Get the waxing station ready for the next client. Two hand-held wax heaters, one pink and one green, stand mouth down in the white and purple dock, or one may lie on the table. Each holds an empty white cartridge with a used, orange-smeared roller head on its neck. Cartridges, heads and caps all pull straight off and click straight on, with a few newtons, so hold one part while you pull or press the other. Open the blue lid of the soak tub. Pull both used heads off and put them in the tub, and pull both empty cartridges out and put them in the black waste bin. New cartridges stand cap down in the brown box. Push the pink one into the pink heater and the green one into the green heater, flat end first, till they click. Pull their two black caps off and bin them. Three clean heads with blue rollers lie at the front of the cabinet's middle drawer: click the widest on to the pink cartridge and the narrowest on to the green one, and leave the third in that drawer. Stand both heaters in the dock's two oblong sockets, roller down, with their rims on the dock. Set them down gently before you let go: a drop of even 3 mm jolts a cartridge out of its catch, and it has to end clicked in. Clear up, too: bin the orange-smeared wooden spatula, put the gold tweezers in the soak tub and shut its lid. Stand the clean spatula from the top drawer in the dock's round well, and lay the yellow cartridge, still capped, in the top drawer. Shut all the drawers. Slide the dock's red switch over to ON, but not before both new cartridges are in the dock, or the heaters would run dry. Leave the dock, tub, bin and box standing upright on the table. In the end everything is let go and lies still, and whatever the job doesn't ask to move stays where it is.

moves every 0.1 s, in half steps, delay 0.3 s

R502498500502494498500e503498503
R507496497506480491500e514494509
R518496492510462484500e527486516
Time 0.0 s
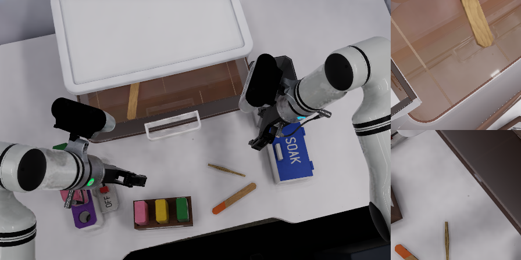C574 R534711311475597502531506595063e574644263 L468706286526596514593480468062e442649227

R530498482509452479500e536482522
R540504474505452477500e539480521
R543508472501460478500e533480519
R533508480499474485500e522486513
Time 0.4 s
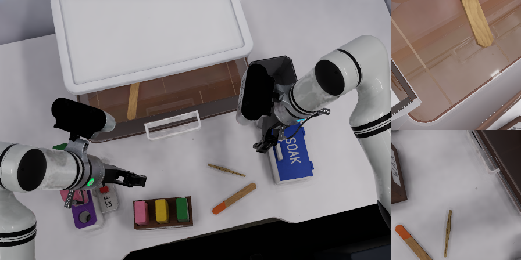C574 R536711309483598503512499599063e577643265 L468706286526596514593480468062e442649227

R516502493501490494500e509494504
hold
hold
hold
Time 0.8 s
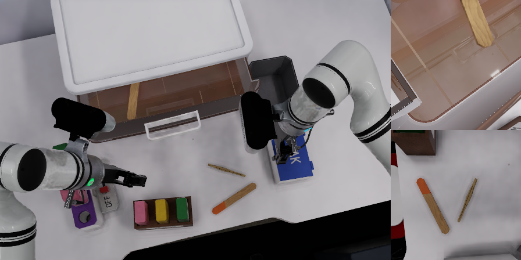C574 R542712304495600501487499599063e582640268 L468706286526596514593480468062e442649227

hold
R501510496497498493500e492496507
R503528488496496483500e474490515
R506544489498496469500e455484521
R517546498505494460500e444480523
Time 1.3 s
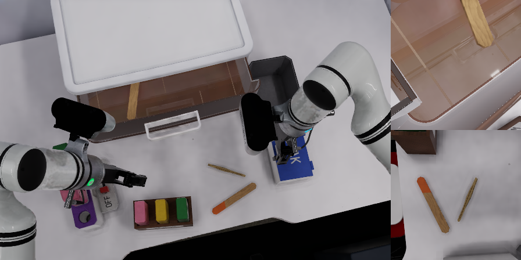C574 R543713304496600501486499599063e582639269 L468706286526596514593480468062e442649227

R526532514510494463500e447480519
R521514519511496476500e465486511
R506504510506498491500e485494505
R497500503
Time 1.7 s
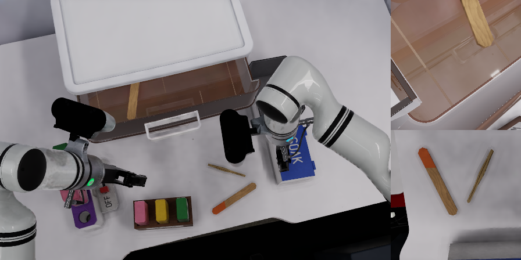C574 R547721302520598501484502599063e574637272 L468706286526596514593480468062e442649227

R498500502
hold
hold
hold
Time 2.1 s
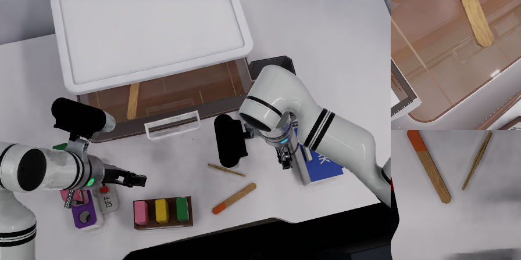C574 R549722304527596505483500599063e571635273 L468706286526596514593480468062e442649227

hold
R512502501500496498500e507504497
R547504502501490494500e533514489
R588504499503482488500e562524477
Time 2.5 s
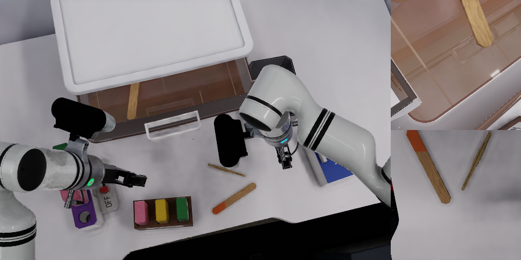C574 R549722304527596505483499599063e572635273 L468706286526596514593480468062e442649227

R614502492503480486500e577528465
R607500486503484486500e574526461
R577498486500492490500e549516472
R533500491e521506486
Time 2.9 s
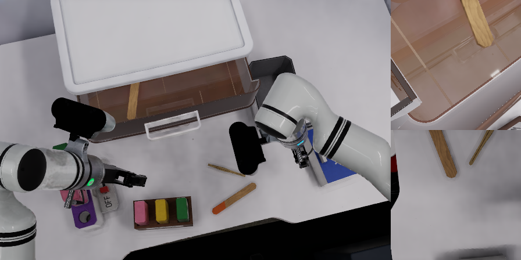C574 R560723305530595510472499596063e578638271 L468706286526596514593480468062e442649227

R509500498
hold
hold
hold
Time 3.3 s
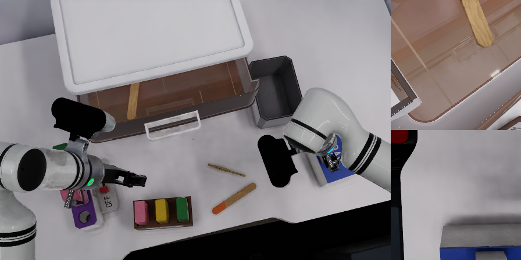C574 R572723303535593512467500594063e587641266 L468706286526596514593480468062e442649227

R500512498500500500487
R500524498500500500487
R499530496500500500492
R499530496
R497530495
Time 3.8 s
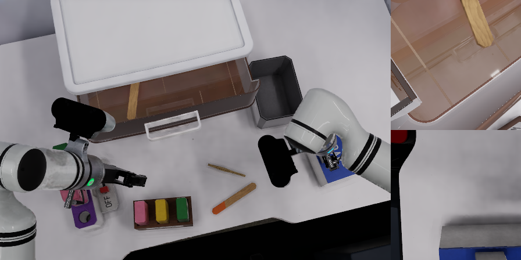C574 R573724303535593512467500594055e587641265 L468706286526596514593480468062e442649227

R499520496
R498508498500500500480
R498502498500500500480
R498502500500500500487
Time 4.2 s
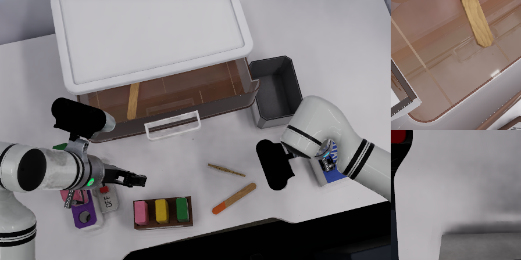C574 R573729303535593513467500594051e586642264 L468706286526596514593480468062e442649227

R498502502500500500495
R496502499500500500495
R496502499500500502495
R498494502495500515505
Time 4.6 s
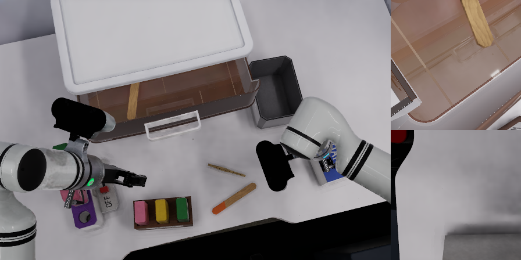C574 R573730302535593512467500594036e586643264 L468706286526596514593480468062e442649227

R500486502492500529500
R507480504491500533500
R514480503489502532500
R516480503489502532500
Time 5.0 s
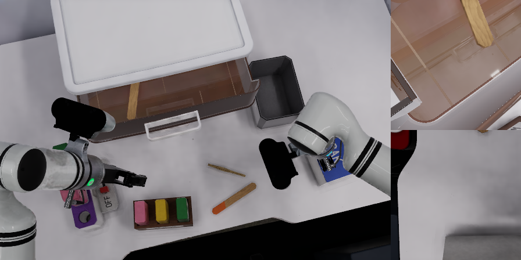C574 R572729302528595510466500594036e589642264 L468706286526596514593480468062e442649227

R516480503489502532500
R518480504489504532500
R519482506487504532500
R519484506487502532500
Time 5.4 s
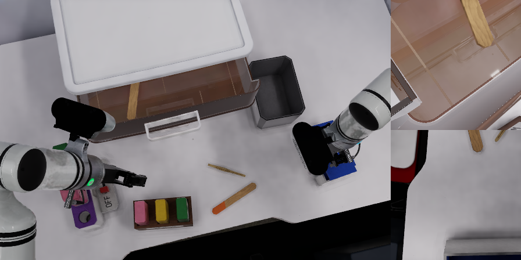C574 R573725303504600502465500594036e602638261 L468706286526596514593480468062e442649227

R519484506489504530500
R519486506489504530500
R519486506487504532500
R511490504492504519500
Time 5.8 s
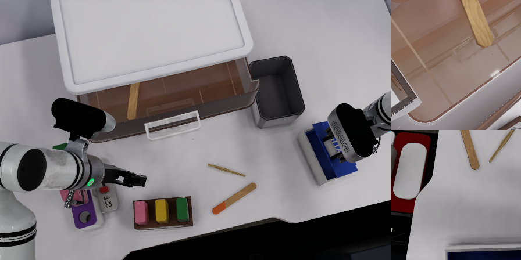C574 R575721304479597493465500594036e608634261 L468706286526596514593480468062e442649227

R504496501497504503500
hold
hold
hold
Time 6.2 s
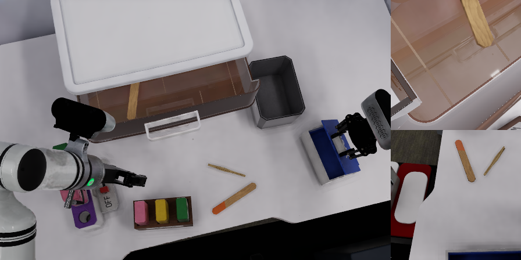C574 R578719304463592488467500594036e609630264 L468706286526596514593480468062e442649227

R498498500500500500514
R498498500500500500508
hold
hold
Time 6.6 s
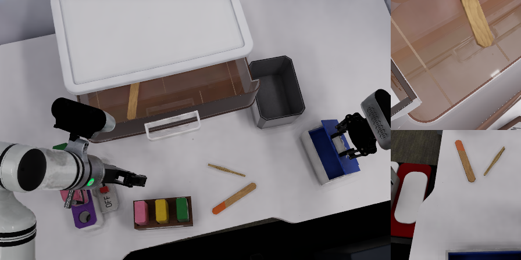C574 R578719304463592488467499594036e609630264 L468706286526596514593480468062e442649227

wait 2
R502500500505500485500
R502500500511500470500
R498502502513496466500
R500504502513496466500
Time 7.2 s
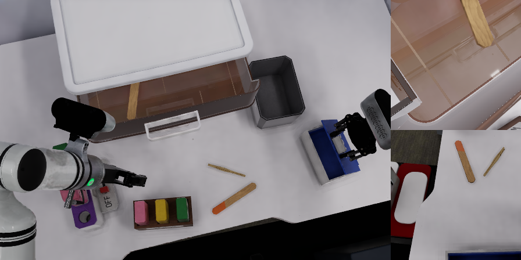C574 R578719304465593488468500595044e609631264 L468706286526596514593480468062e442649227

R500502502514496464500
R498500500514496464500
R493498503513494466500
R493498505513496466500
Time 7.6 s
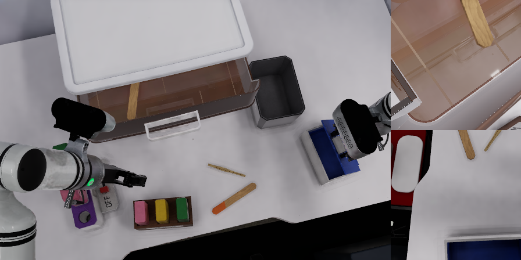C574 R579719305490599496469500595044e609633261 L468706286526596514593480468062e442649227

R493498505514496464500
R491496504514496464500
R491496504513496466500
R491498504511496466500
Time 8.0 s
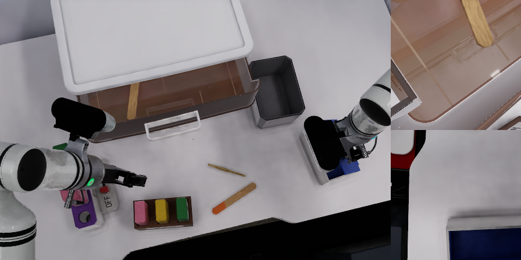C574 R580720304517598506468500595044e603636264 L468706286526596514593480468062e442649227

R491500502507498479487
R489498502503498497487
R500498502500500500491
R500500502500500500495
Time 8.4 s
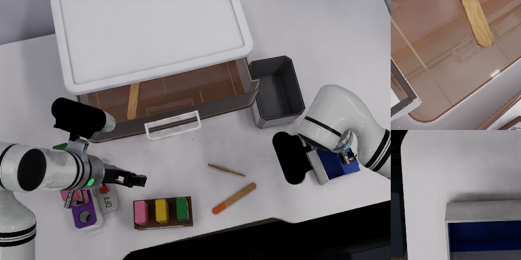C574 R580719305540591514467500594042e592638267 L468706286526596514593480468062e442649227

R500500502500500500495
R500498502500498500495
R505494505495498513505
R513490507490500527500
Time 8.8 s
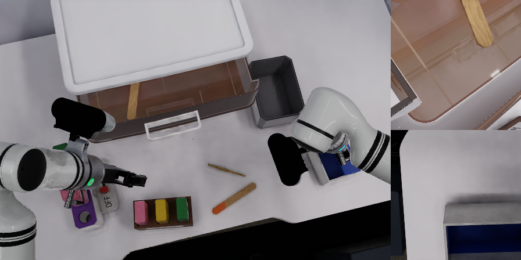C574 R579719305541590514467500594036e591639267 L468706286526596514593480468062e442649227

R523490507491502533500
R525492507491502533500
R527494508489502532500
R527494508489504532500
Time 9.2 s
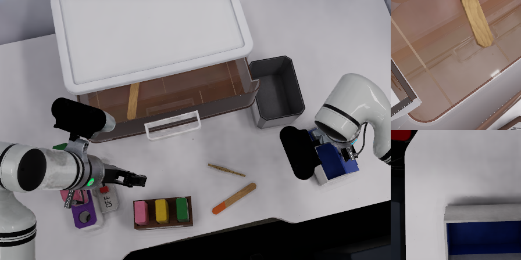C574 R580718305528595510466500594036e597636266 L468706286526596514593480468062e442649227

R527496508489504532500
R527496508489504532500
R525498507489504530500
R525500507490504527500
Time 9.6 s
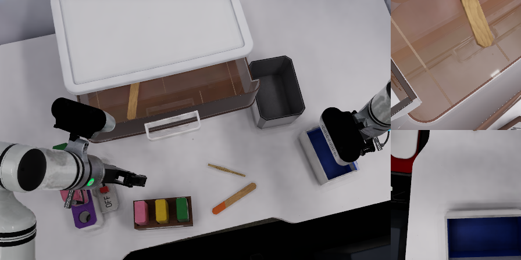C574 R583717307504600502465500594036e609632263 L468706286526596514593480468062e442649227

R518500504492504519500
R514502503492504517500
R513502505492502519500
R516502503492502519500
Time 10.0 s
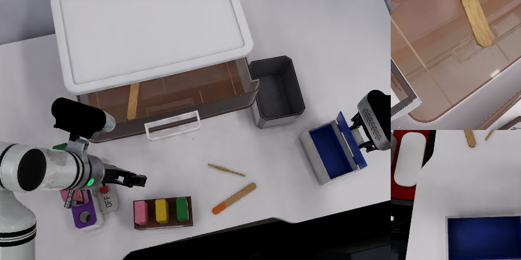C574 R587716308484599495465499594036e613629262 L468706286526596514593480468062e442649227

R508502502496502511500
R502500500497502503515
R500500500500500502515
R500500500500500500510
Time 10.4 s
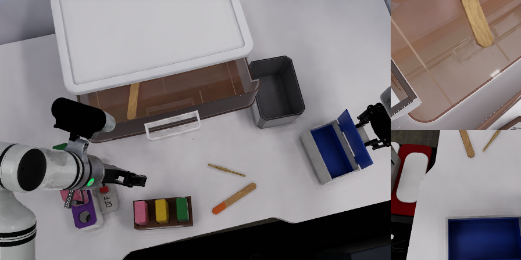C574 R590716309470595490466499594036e611625267 L468706286526596514593480468062e442649227

hold
hold
hold
hold
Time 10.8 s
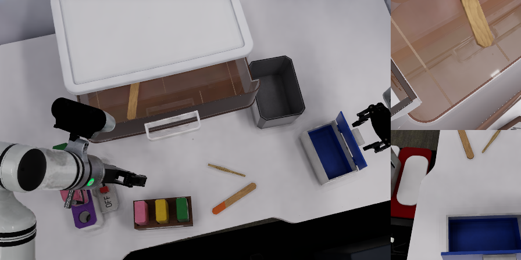C574 R590716309469594489466500594049e610625268 L468706286526596514593480468062e442649227

R500488498
R500476500
R502470500
R502470502
R502482500
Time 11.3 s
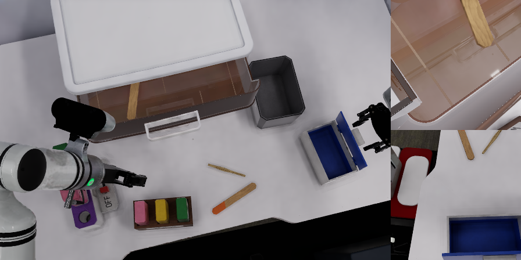C574 R590715309469595489466500594049e611625267 L468706286526596514593480468062e442649227

R500494502
hold
hold
hold
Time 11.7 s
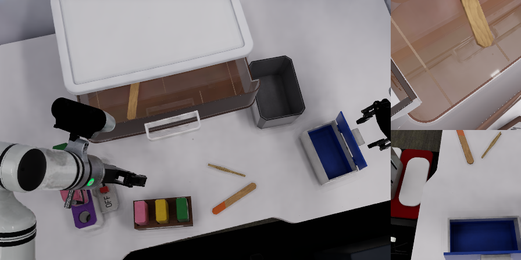C574 R590710309469595489466500594049e613623267 L468706286526596514593480468062e442648227

L507486506505504497500e494498499
L523446515518518492500e480496498
L541402517534536487500e466490495
L553380501542548486500e457488491
L554384477541554490500e453486490
L546408459533550497500e459486491
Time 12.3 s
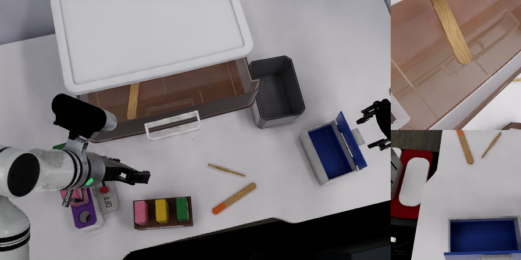C574 R590710309469595489466500594049e613623267 L472698288532593520588479457062e440648227

L526446463520532500500e473490494
L508482483508514502500e489496496
L499498496
hold
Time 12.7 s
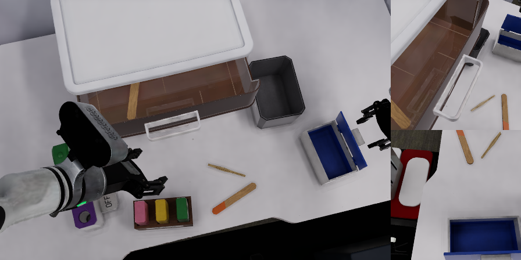C574 R590710309469595489466500594049e613623267 L483676283546584530566490425062e432645226

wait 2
L507502506500506502500e498494510
L525504516500522508500e497476540
L542508532502540519500e501454572
L544512544506546528500e507436592
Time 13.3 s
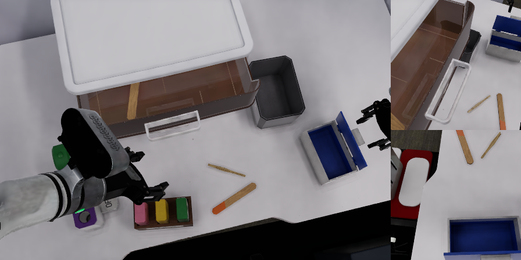C574 R590710309469595489466500594049e613623267 L483675282547584529563492422062e431644227

L532512552507544532500e514428589
L516508550508534530500e517430575
L506500538506520520500e513452546
L501498516502508509500e506480518
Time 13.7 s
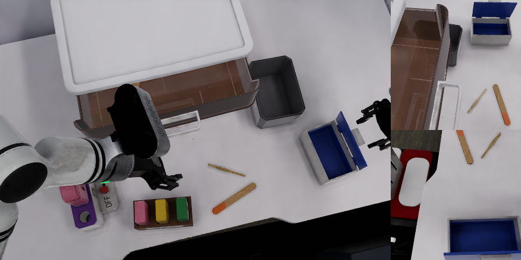C574 R590710309469595489466500594049e613623267 L491678288540590519539502408062e431635239

L499500504
hold
hold
hold
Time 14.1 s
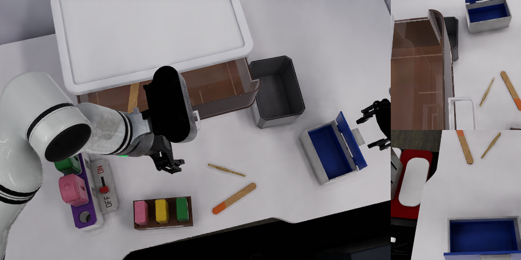C574 R590710309469595489466500594049e613623267 L492678294531593517526509404062e434627249

L503512503
L507524504
L512528503
L512528503
L508518502
L506508489
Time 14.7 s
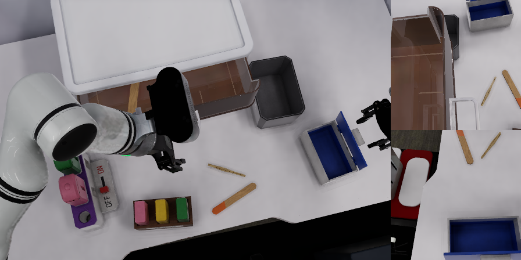C574 R590710309469595489466500594049e613623267 L493681295531594517526509404062e435627248

L507504477
L509502469
L509502469
L509502467
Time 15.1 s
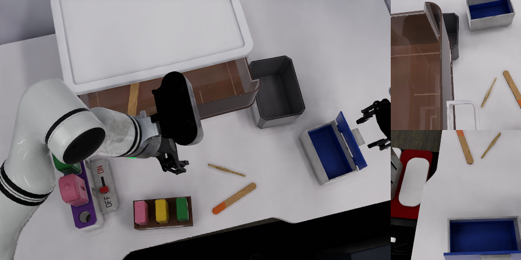C574 R590710309469595489466500594049e613623267 L494684294531594517527509404062e435629247

L509502467
L509504467
L507504479
L507502479
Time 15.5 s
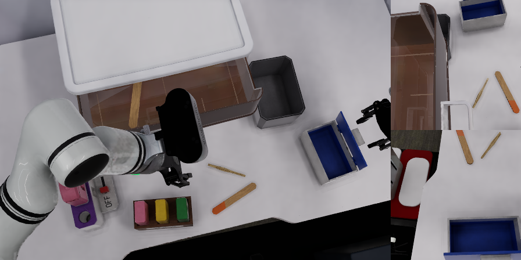C574 R590710309469595489466500594049e613623267 L495684289531594517527509404062e435631245

L508500473
L509502467
L509502467
L509502467
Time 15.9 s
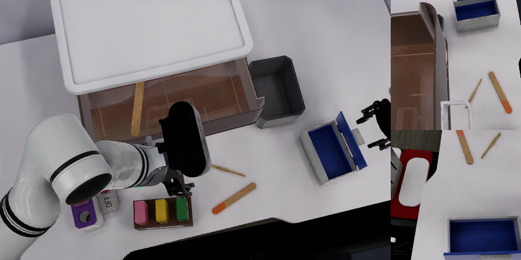C574 R590710309469595489466500594049e613623267 L497684284531594517527509404062e435633244

L509502467
L509502467
L507502479
L504496493
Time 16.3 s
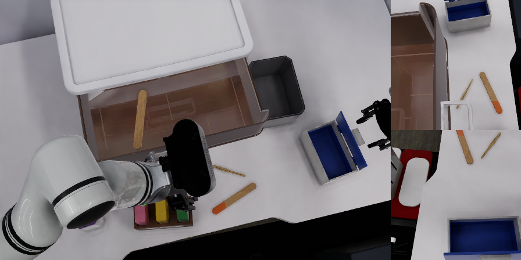C574 R590710309469595489466500594049e613623267 L498684279531594517527509404062e435635242

L502490502
L502480502
L500472502
L500470500
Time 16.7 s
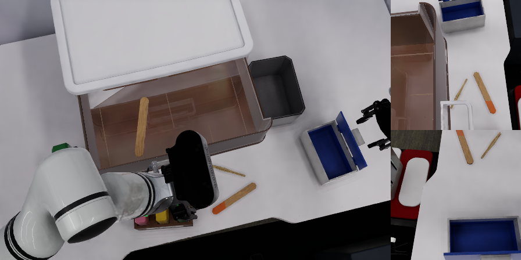C574 R590710309469595489466500594049e613623267 L499684276531594517526509404062e435636242

L500470500
L500474500e488474516
L500472502e486470517
L500470502
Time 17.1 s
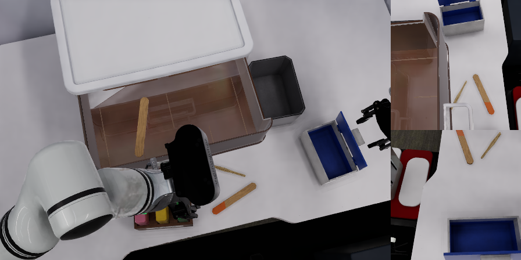C574 R590710309469595489466500594049e613623267 L499679276531594516526508404062e436633245

L502470500
L502470500
L500474500e487468514
L500486502e484476507
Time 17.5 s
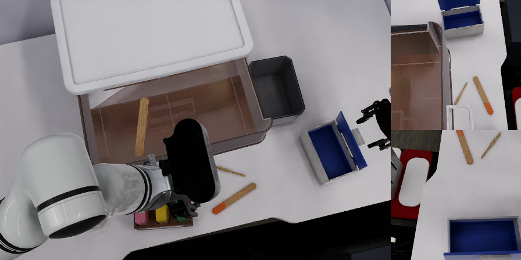C574 R590710309469595489466500594049e613623267 L499673276531594516527508404062e435628248

L500496502
hold
hold
hold
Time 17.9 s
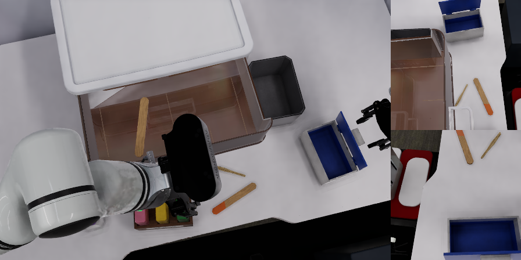C574 R590710309469595489466500594049e613623267 L499669276531594517526509404062e434623251

L497500503500496500500e500500500
L490500516496482501500e502496502
L480502535493464503500e505492507
L471502549491450502500e506488510
L462504555489440504500e508486512
L454502560489430504500e509482514
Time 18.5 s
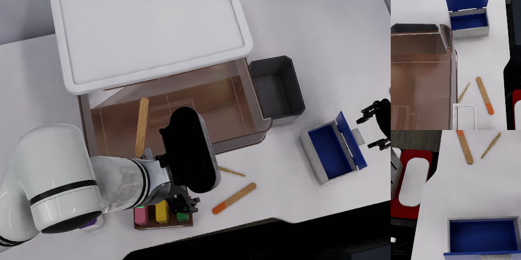C574 R590710309469595489466500594049e613623267 L498669278529594517536506407062e434623251

L452500559491426504500e511482515
L449500557493426505500e513482515
L448498550495430505500e512482513
L450498542495436503500e510484510
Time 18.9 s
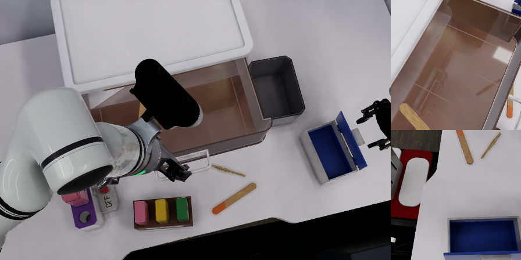C574 R590710309469595489466500594049e613623267 L490670289517596520575500434062e436620254

L456496533497446503500e508486510
L466496523497458503500e507488508
L481496514500476502500e505494505
L492498507500492500500e500500500
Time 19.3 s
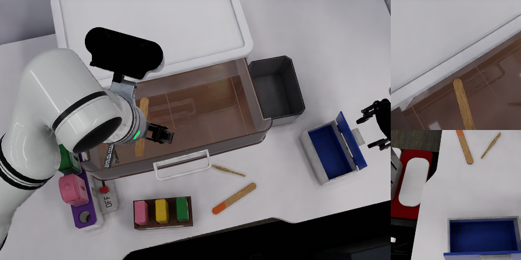C574 R590710309469595489466500594049e613623267 L479670299504598521598501479062e438616256

hold
hold
hold
hold
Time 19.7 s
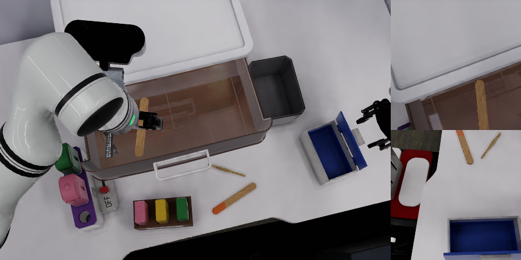C574 R590710309469595489466500594049e613623267 L475670302499598521600502494062e439615257

L500512500500500500469
L500524500500500500469
L498532498500500500481
L500532498
L501532496e489506494
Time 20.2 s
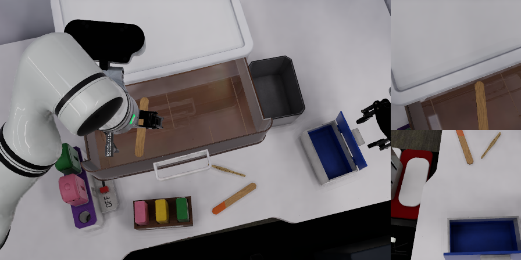C574 R590710309469595489466500594049e613623267 L476671302500598521600502494043e439615257

L501532496e489504494
L498530500
L498526500
L498528498
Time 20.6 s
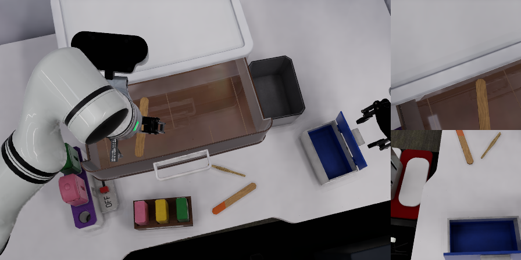C574 R590710309469595489466500594049e613623267 L476677302500598521600501494033e438618255

L498532498
L498534498
L501532496498498500500
L499532496
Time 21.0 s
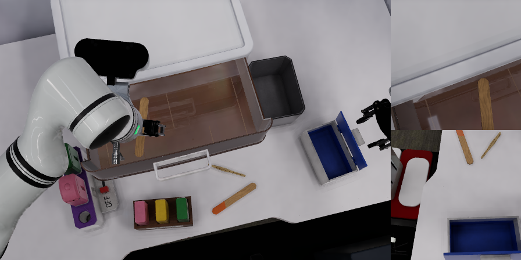C574 R590710309469595489466500594049e613623267 L475683302500598522600502494033e437620254

L498532498
L498532498
L500528498
L501522496
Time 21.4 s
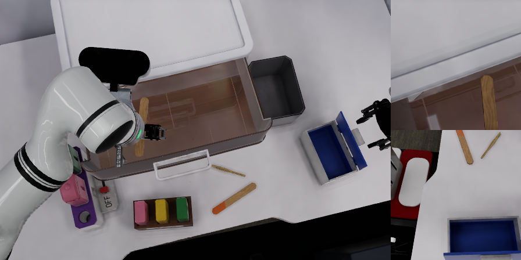C574 R590710309469595489466500594049e613623267 L475689302500598521600501495033e437623252

L501518496
L500514498500500500467
L498512498500500500467
L499510496500500502481
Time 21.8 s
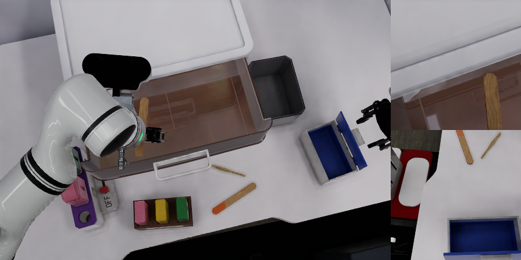C574 R590710309469595489466500594049e613623267 L475693302500598521600501495033e437625251

L499508496498500502486
L499500494498500500486
L500492492498500500486
L500482490
